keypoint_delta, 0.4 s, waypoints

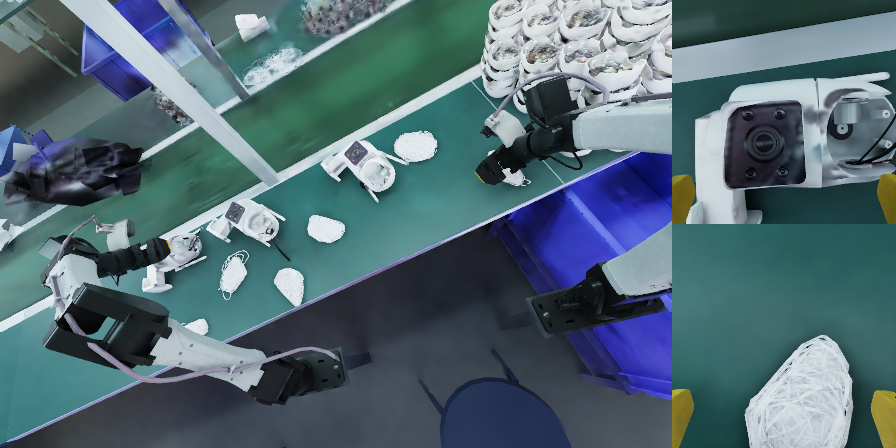R 205 681 410, -33 87 37, 78 4 62, 93. L -732 597 228, -20 87 45, 96 8 26, 93. Camera 719, -27 89 37, 96 29 0

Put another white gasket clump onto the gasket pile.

R466489535481486467451490511 L536504459550485494533496554
